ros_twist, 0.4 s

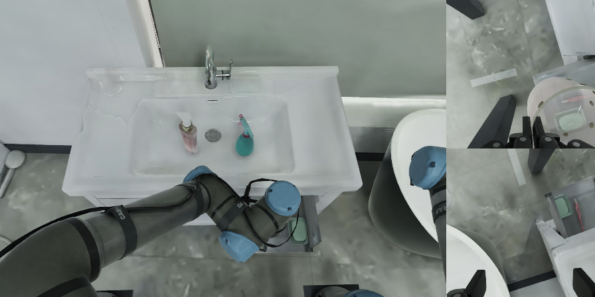R 291 -547 237, -1 0 -100, 35 94 0, 87. L 220 -131 43, -4 5 -100, 95 -31 -5, 6. Camera 36 0 972, 46 -2 -89, -2 -100 1

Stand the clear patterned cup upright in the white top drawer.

right_twist: {linear: {x: 0.000, y: 0.000, z: 0.000}, angular: {x: 0.00, y: 0.00, z: 0.00}}
right_gripper: {position: 0.088}
left_twist: {linear: {x: 0.092, y: -0.130, z: -0.326}, angular: {x: -0.04, y: -0.05, z: 0.34}}
left_gripper: {position: 0.000}
